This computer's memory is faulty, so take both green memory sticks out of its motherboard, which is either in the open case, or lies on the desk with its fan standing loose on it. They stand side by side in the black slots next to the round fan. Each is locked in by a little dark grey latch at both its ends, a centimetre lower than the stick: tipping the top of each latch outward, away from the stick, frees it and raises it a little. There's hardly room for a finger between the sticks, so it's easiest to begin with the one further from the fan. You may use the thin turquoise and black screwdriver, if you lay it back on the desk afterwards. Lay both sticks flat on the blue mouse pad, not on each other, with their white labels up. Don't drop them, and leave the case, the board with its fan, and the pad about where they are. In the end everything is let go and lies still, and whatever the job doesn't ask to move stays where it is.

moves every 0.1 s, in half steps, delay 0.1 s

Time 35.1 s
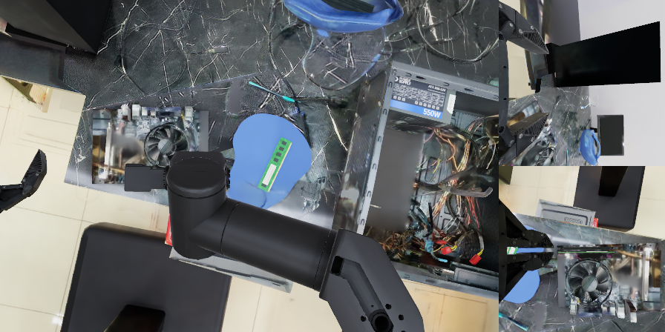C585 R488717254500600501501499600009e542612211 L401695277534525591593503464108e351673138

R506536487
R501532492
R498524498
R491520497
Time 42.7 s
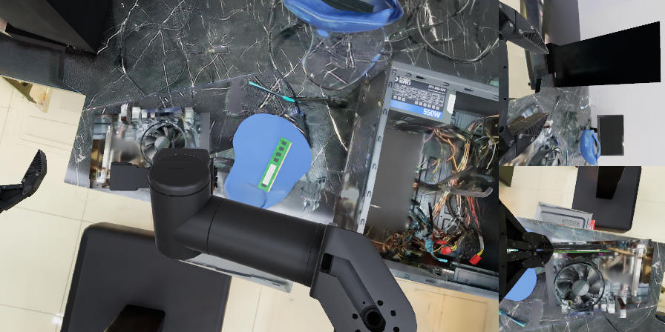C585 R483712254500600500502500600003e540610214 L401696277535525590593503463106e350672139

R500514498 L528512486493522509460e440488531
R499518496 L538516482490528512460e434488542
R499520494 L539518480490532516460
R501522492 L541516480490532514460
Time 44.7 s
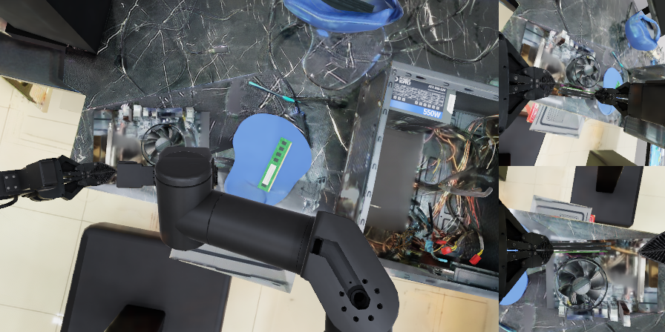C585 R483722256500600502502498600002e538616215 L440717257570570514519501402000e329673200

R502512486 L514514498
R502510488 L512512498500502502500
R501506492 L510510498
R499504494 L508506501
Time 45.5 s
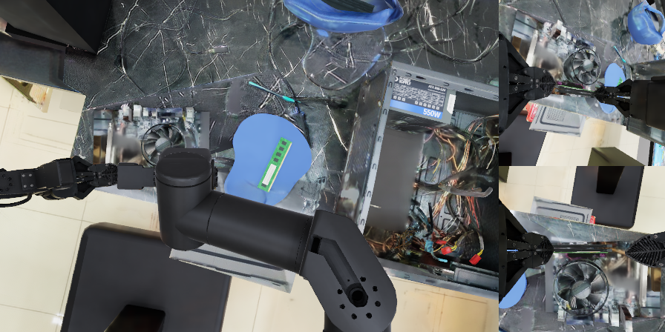C585 R483724255500600501502499600001e538617216 L444721256570571511516500401000e332675203

R499502496
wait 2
R500496498 L492488499
R500492500 L482476499
R500484502 L462462502
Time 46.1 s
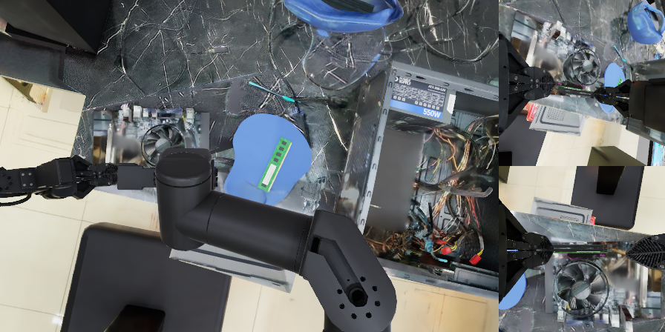C585 R483724254500600500501500600001e538617216 L443720256570570511516500401000e332674203

R501476506 L450454502
R500476510 L460468504
R500466512 L454468503
R500452512 L439458497
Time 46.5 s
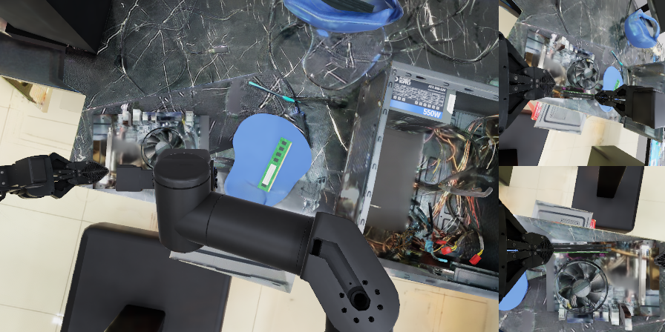C585 R483721253501600498501502600001e538615215 L435712256570570511516500401000e326669201

R500454514 L450466504
R501466518506500501499 L474484502
R501474518506502501499 L488492498
R501476518 L490492498
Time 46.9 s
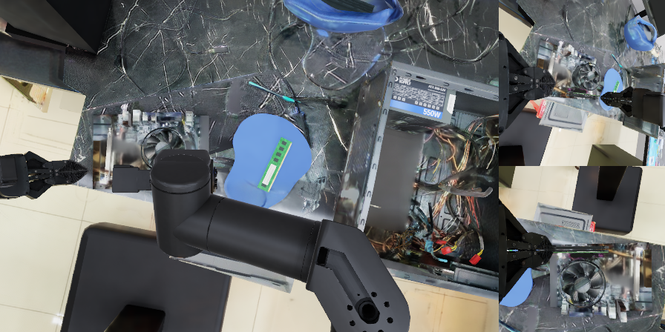C585 R483716252500600498501502600002e539612214 L427707257570571511516500401000e321664198

R501476520 L490494498
R503476518 L491494497
R501478518 L492494499
R501480518 L492494499
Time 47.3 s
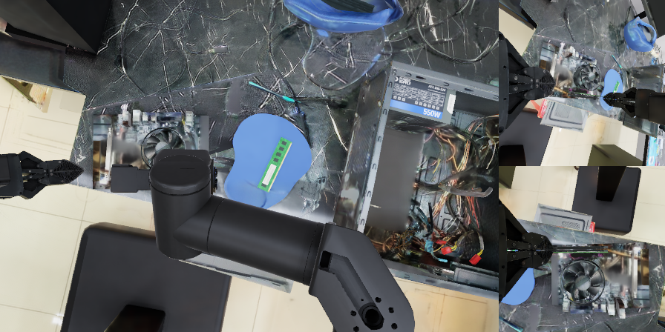C585 R483713252500600498501502600002e539611214 L425706257570571511516500401000e319663197

R501484518 L496496499
R500486516
R502488516
R502488516
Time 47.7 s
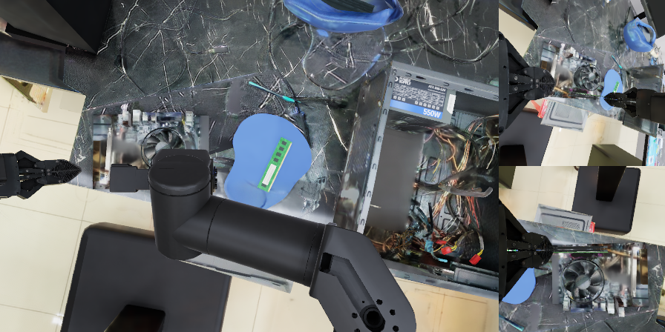C585 R483713252500600498501502600002e540610214 L425705257570571511516500401000e319662196

R502488516
R500488516
R500492514
R501496508
R501498506
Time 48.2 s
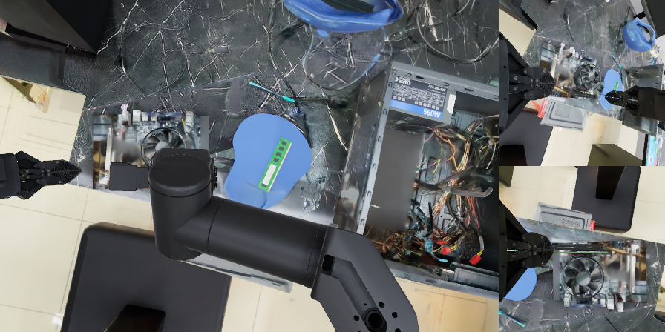C585 R483711254500600499502501600002e540609213 L425705256570571511516500401000e319662196

hold
hold
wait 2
R509482495
R521464489500498500499
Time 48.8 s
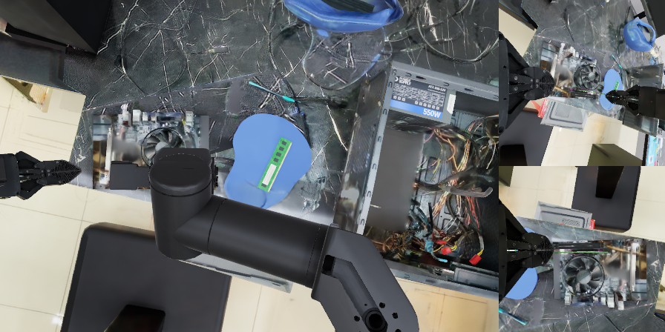C585 R483711254500600500502500600002e540609213 L425705256570571511516500401000e319662196

R535466501495486497499
R545480513493474493499
R552496522490470489499
R550506523488470490499
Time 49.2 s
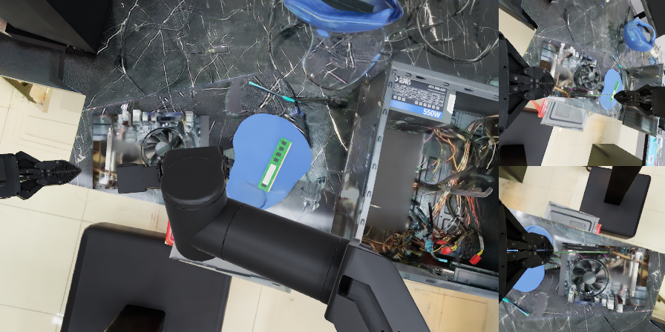C585 R489705256502600497488504599002e542602209 L425705256570571511516500401000e319662196

R546510525488468490499
R544512526489468492499
R542512526489468492499
R542514526488468490499
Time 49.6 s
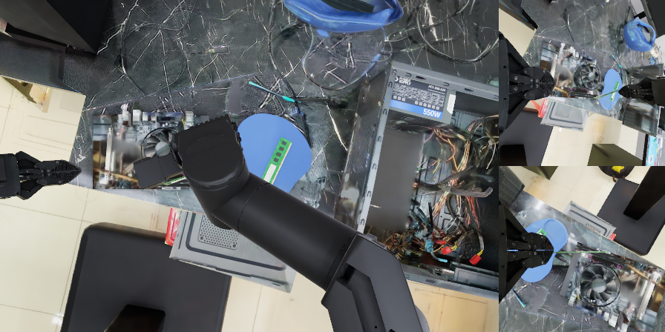C585 R497706261510599490465512593002e540599210 L425705256570571511516500401000e319662196

R538516527488468490499
R536518525489468492499
R536520523489468492499
R536522523489468492499
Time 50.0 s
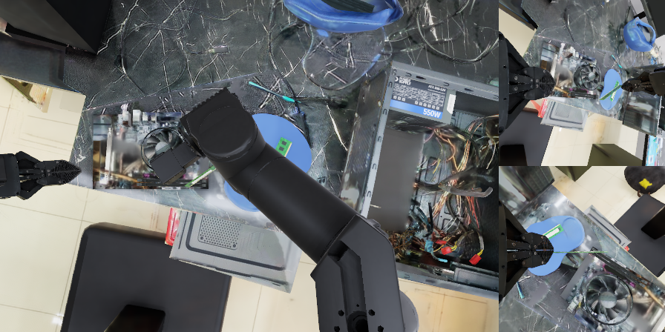C585 R504708267519597487444521580002e537601214 L425705256570571511516500401000e319662196

R534524523486468490499
R534524523486468490499
R530524526487468492499
R530524524489468492499
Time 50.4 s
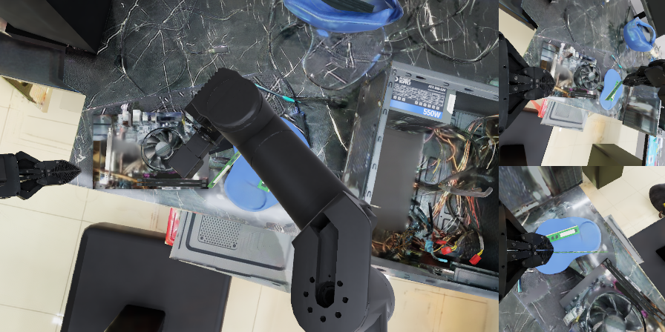C585 R511711273528595485428531562002e531605219 L425705256570571511516500401000e319662196

R530526524488468490499
R528528524486468490499
R525538520489472492499
R519544515491478495499
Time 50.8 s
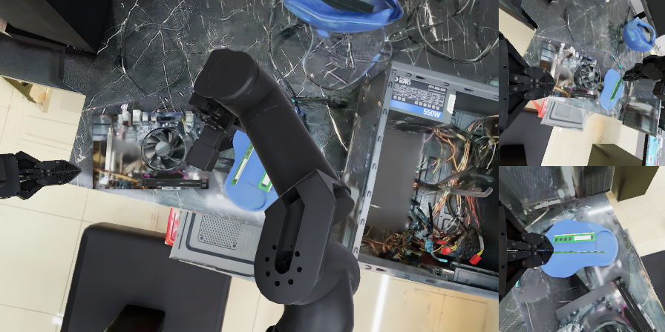C585 R517715279537592485418540541002e523612225 L425705256570571511516500401000e319662196

R515540508491482495499
R509534505495490497499
R502532500
R501526496
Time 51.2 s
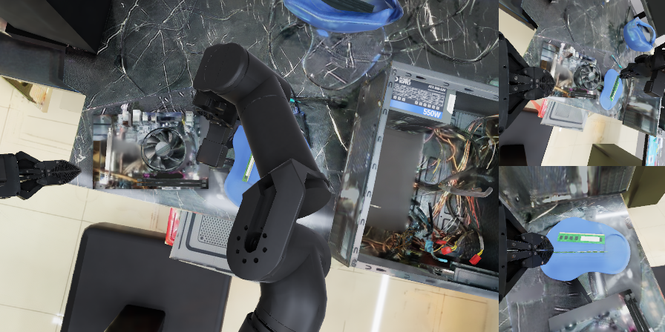C585 R519722282541590486415543531002e517619228 L425705256570571511516500401000e319662196

R501522494
R501518496e502524498
R501518496e502526498
R495518495
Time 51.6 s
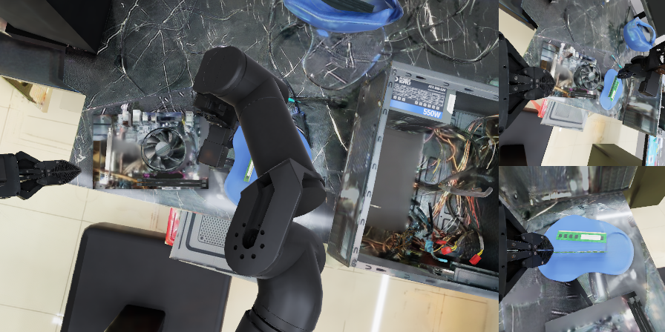C585 R520725282542590487415544530002e516622229 L425705256570571511516500401000e319662196

R497516494
R497516496498498500499
R497514496
R497510494
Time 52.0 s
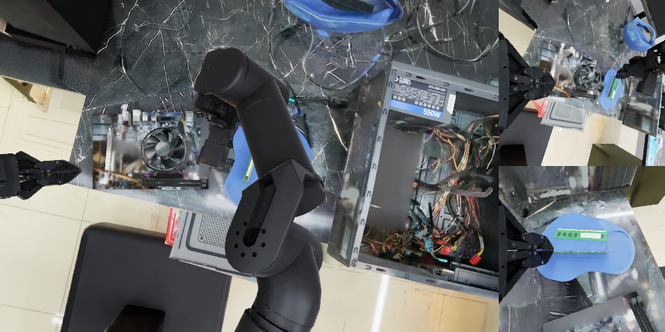C585 R520727282541590486415544530002e516624228 L425705256570571511516500401000e319662196

R497506494
R497506494
R497506496
R497506496
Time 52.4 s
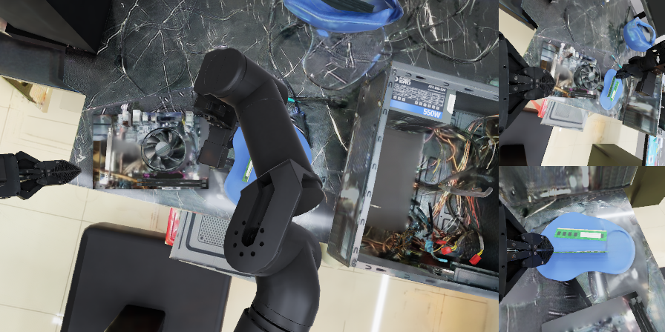C585 R520727282542590486415544530001e516624229 L425705256570571511516500401000e319662196

R499506496
R499504496
R499504496
R499504496
R498504498
R498502498
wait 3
R498504498498500500514
R498504498500500500509
